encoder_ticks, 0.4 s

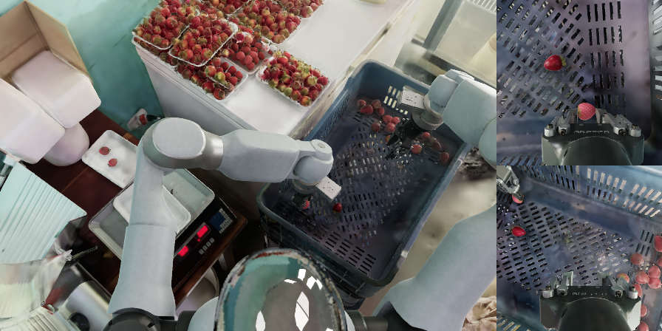R joints -119 -61 34 76 78 -1 -52, 526 -366 232, 4 20 -98, 96 -28 -2, 43. L joints 152 90 -91 -83 -33 33 53, 400 -125 127, 1 -6 -100, -74 67 -5, 32. Camera -30 22 1277, 44 2 -90, 0 -100 -2
700,1352,2435,2913,2938,2041,1456,43,3774,3070,1017,1108,1672,2422,2648,32

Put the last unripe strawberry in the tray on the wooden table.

700,1352,2435,2913,2938,2041,1456,44,3751,3064,1007,1094,1664,2426,2662,30
